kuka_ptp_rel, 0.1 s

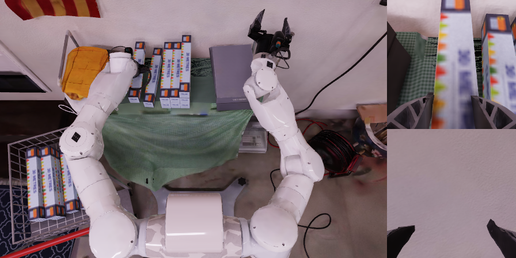R joints -30 -53 50 -89 66 9 -49, 690 -270 379, 95 -25 16, -20 -94 -29, 88. L joints 0 -57 5 -50 -114 48 27, 692 263 83, 57 0 -82, 0 -100 -1, 37. Camera 18 1 1024, 38 0 -93, 0 -100 0

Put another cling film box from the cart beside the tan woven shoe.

L: PTP_REL {A1 -0.58, A2 -0.34, A3 3.00, A4 0.33, A5 -1.73, A6 -1.49, A7 -1.02}
L: GRIP(0.0)
